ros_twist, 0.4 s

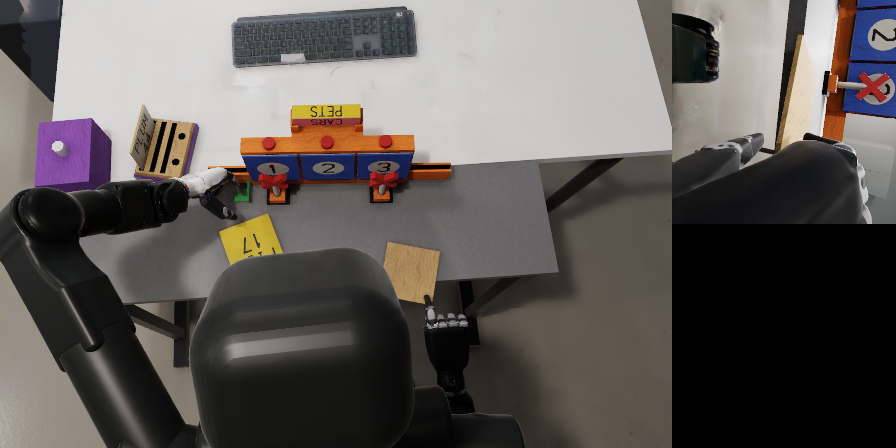R 252 -199 5, 89 29 -36, 34 12 93, 34, tips -22 88 168, -23 141 175, -27 102 120, -46 104 116, -64 103 111. L 447 175 67, -27 -47 -84, 96 -7 -27, 54, tips -6 82 167, -6 152 177, 7 100 122, 26 105 118, 44 108 116. Camera 55 -34 1146, 31 1 -95, -2 -100 -2

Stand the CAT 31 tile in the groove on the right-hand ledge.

right_twist: {linear: {x: 0.020, y: 0.009, z: -0.006}, angular: {x: 0.02, y: 0.00, z: 0.00}}
right_gripper: {position: 0.000}
right_thumb: {thumb_x: 0.001, thumb_y: 0.023, thumb_z: -0.008}
right_index: {index_x: 0.003, index_y: -0.029, index_z: -0.008}
right_middle: {middle_x: 0.000, middle_y: 0.000, middle_z: 0.000}
right_ring: {ring_x: 0.000, ring_y: 0.000, ring_z: 0.000}
right_little: {little_x: 0.000, little_y: 0.000, little_z: 0.000}
left_twist: {linear: {x: 0.000, y: 0.000, z: 0.000}, angular: {x: 0.00, y: 0.00, z: 0.00}}
left_gripper: {position: 0.060}
left_thumb: {thumb_x: 0.000, thumb_y: 0.000, thumb_z: 0.000}
left_index: {index_x: 0.000, index_y: 0.000, index_z: 0.000}
left_middle: {middle_x: 0.000, middle_y: 0.000, middle_z: 0.000}
left_ring: {ring_x: 0.000, ring_y: 0.000, ring_z: 0.000}
left_little: {little_x: 0.000, little_y: 0.000, little_z: 0.000}
